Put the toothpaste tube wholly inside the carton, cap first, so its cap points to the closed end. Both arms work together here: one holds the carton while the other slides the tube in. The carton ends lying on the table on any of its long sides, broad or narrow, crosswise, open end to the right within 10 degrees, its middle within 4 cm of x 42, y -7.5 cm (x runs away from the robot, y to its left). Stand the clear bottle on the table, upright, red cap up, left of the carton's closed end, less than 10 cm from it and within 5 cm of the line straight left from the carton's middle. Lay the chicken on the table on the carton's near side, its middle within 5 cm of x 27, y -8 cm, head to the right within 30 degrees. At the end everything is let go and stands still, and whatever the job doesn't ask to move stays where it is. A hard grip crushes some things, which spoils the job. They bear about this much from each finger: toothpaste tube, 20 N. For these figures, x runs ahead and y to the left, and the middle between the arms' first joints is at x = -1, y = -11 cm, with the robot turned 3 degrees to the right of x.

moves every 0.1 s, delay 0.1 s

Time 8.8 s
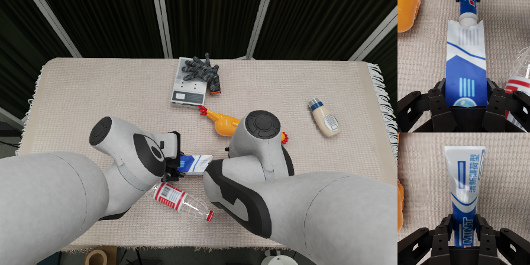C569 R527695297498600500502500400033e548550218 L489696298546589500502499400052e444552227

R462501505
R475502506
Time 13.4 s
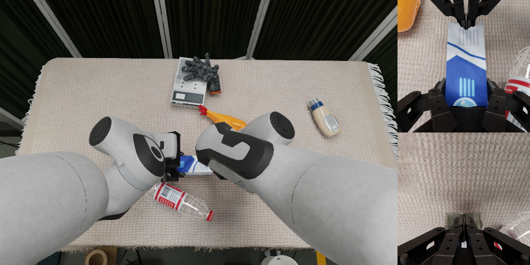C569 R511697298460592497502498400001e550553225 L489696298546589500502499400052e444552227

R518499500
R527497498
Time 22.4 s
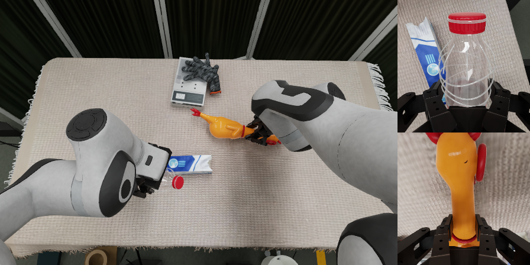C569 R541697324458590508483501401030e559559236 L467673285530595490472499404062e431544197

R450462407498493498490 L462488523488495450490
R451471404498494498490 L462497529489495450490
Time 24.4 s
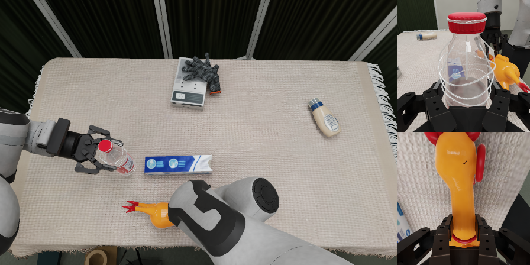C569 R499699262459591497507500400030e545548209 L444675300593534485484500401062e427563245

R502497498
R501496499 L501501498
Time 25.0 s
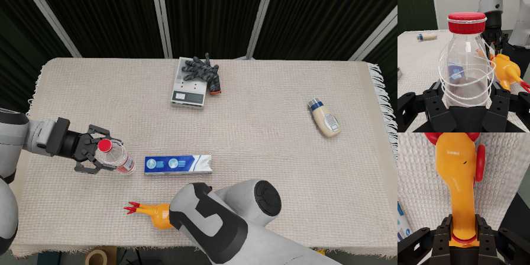C569 R500698261460591498507501400030e545547207 L444675300593534485484501401062e427562245

L500501498
hold
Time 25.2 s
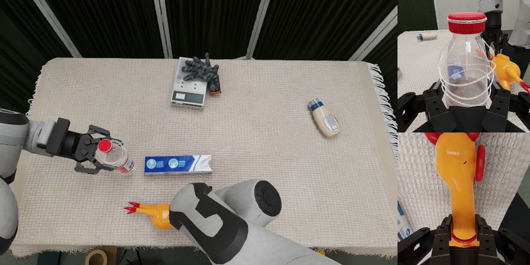C569 R500699261460591498507501400030e545547207 L444675300593534485484500401062e427562245

hold
hold
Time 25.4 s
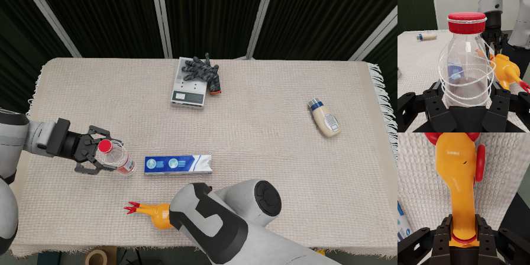C569 R500699261460591498507501400030e545547207 L444675299593534485484500401062e427562245

hold
R499506499499501500490 L500506500
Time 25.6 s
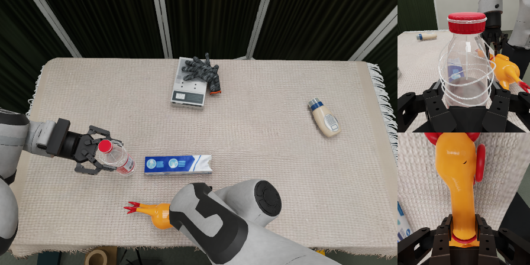C569 R500698261460591498507501400030e545547207 L444675299593534485484500401062e427562245

R499511499499502500490 L500511500
R500516500499503500490 L500516500
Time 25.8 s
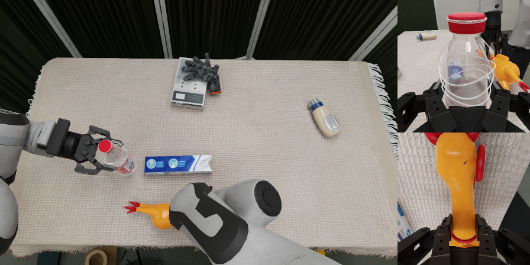C569 R500699261459591498505500400030e545547207 L444675299593533485484500401062e427562245

R500519501500502500490 L499521501
R500517504 L499520502
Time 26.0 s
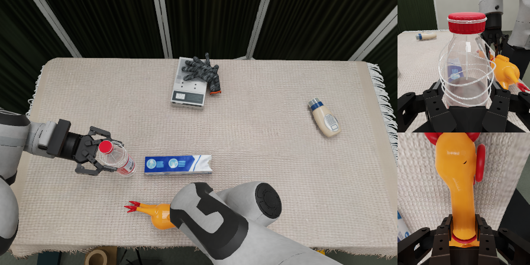C569 R500700260459591498503499400030e545548208 L444676299593533485484500401062e427563245

R499513507 L498517503
R498509508502498499532 L498513504
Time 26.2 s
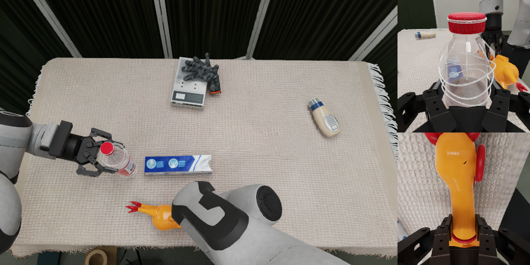C569 R500702259458591498501498400030e544548210 L444678298593534484484499401062e427563246

R498506509502498499532 L498510505
R499505509503498499532 L498508506
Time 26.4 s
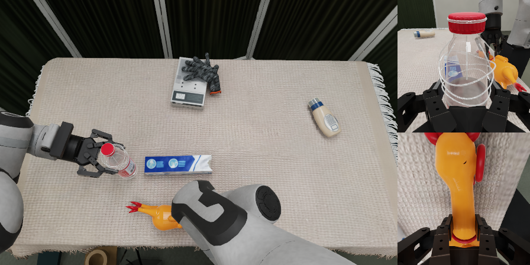C569 R500703259458591497501498400034e544549211 L444678298593534484484498401062e427564247

R499504508503498499523 L498508506
R499497506502499499514 L498507505
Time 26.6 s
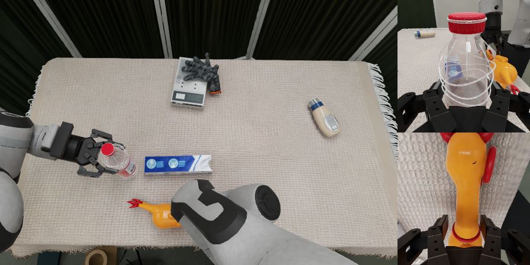C569 R500703260459591498502499400052e544549211 L444679298593534485484499401062e427564247

R499489503501499499506 L498506504
R500473501 L498504504500500500523
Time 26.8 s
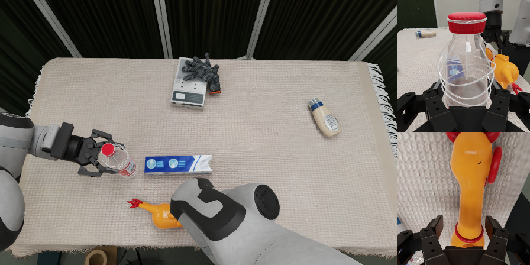C569 R500703261459591499502500400062e543549212 L444680299593534485485500401062e427564247

R502458500 L499501503500501500523
R513453501 L499500502500501500523
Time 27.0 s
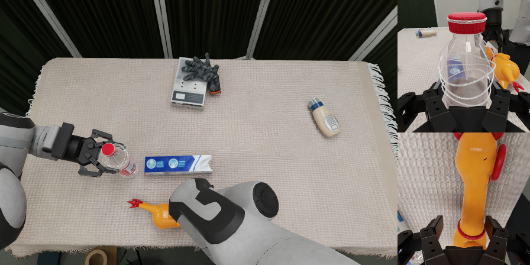C569 R499701263459591499503501400062e544548210 L444680299593534486485500401065e427565248

R526455499 L500499501500500500516
R550462502 L500498499499500500508
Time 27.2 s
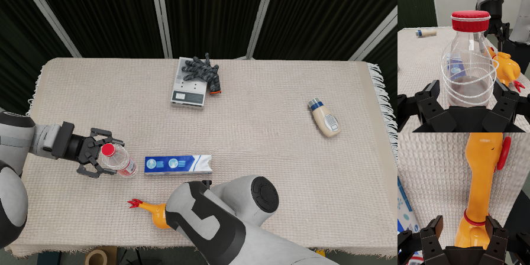C569 R499693266459591501504502400062e547546202 L444681300593534485484500401085e427565248

R567468505497501500500 L500498498
R579471508496502500500 L491496500
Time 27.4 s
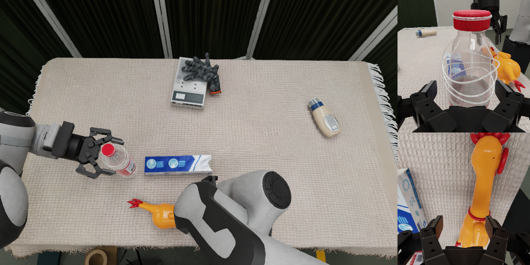C569 R506688268459591501504503400062e550545196 L444681300593534485484500401085e427565249

R582472509496502500500 L481493501
R577474508497502500500 L466488503
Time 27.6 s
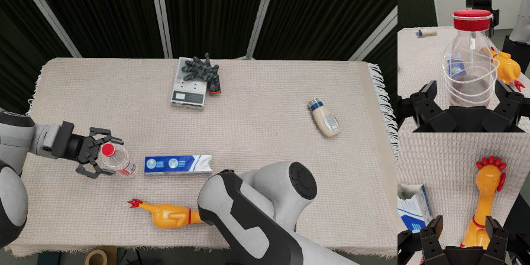C569 R518685272459591501503503400062e553544192 L443681300593535486485501401085e426565249

R570475505497501500500 L455484503
R552480501497499500500 L444473504
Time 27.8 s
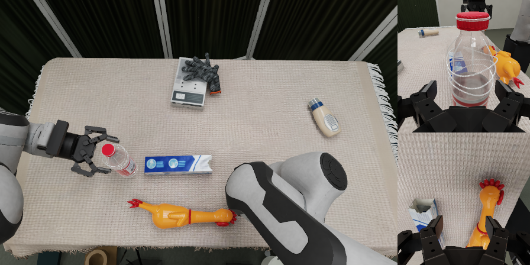C569 R527682274459591502502502400062e555544190 L439679301593535487486501401085e425566248

R538484498497498500500 L438464505
R521489495497498500500 L447464504497502500500
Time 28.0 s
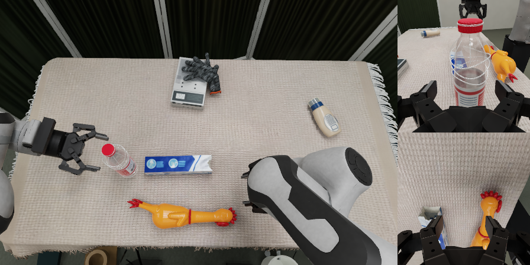C569 R537679277459591502501503400062e556544188 L428675303593534488486502401085e421566248

R511494492497497500500 L458468503497502500500
R505496489497497500500 L476480501497503501500
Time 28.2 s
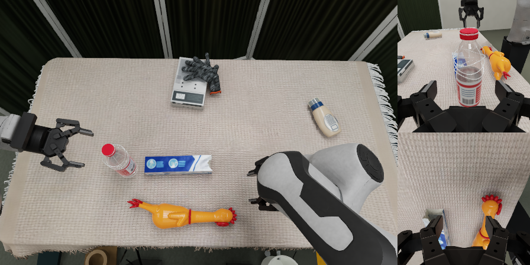C569 R538678277459591502501503400062e556544187 L420669304593534489487503401085e418566247

R504497489497497500500 L490489498496503501500
R504497489497498500500 L498495497496503500500
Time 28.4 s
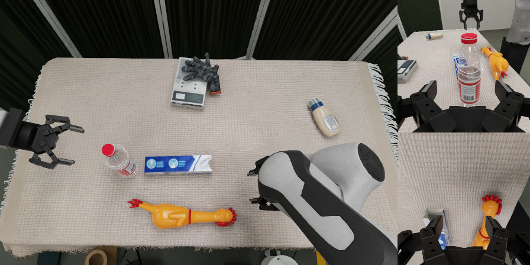C569 R538678277459591502501503400062e557544187 L418667305593535488486503401085e417566247

R504497489497498499500 L500497495496502500500
R504497491 L500498495496502500500
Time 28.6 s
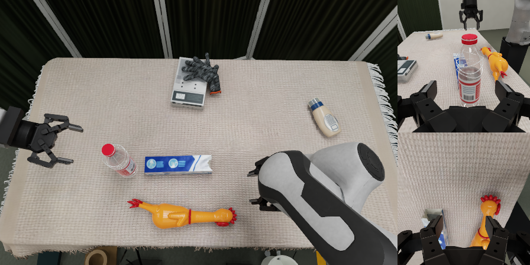C569 R539678276459591500503502400062e556544187 L418667305593534488486503401085e417566247

R504497493 L500498495496502500500
R502498495 L500497497497502500500
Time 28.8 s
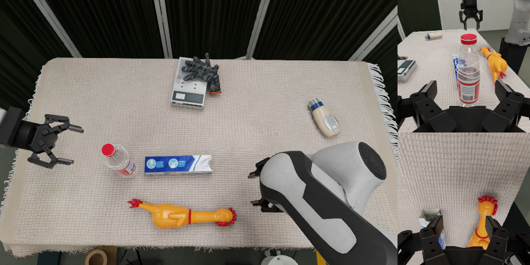C569 R539678275459591499504501400062e556544186 L418667304593534487485501401085e417566248

R501500496 L499498498
R500501497
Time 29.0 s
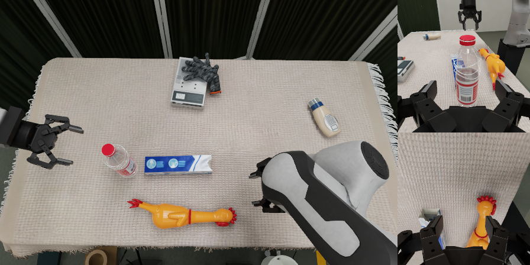C569 R540677275459591499504501400062e556544186 L418667304593534485484500401085e417567248

R500502497
R499502498
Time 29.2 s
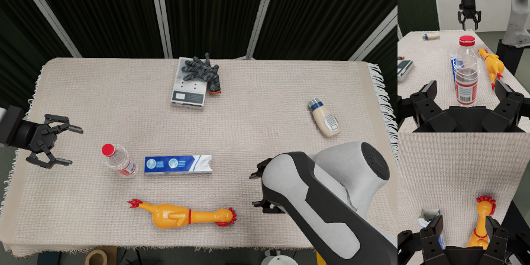C569 R540677275459591499503500400062e556544185 L418666304593534485484500401085e417567248

hold
hold
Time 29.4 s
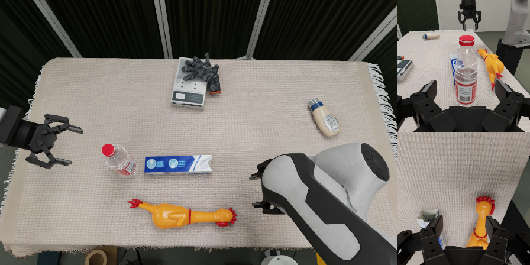C569 R540677274459591499503500400062e556544185 L418667304593534485484499401085e417567248

hold
hold
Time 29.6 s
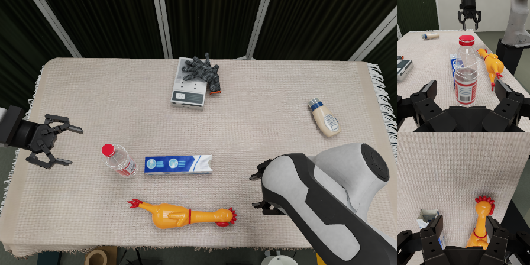C569 R539677274459591498503500400062e556544185 L418667304593534485484499401085e417567248

hold
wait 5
R500500502
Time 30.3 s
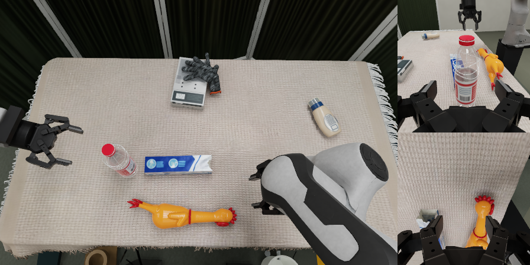C569 R539677274459591498503500400062e556544185 L418667304593534485484499401085e417567248

hold
hold
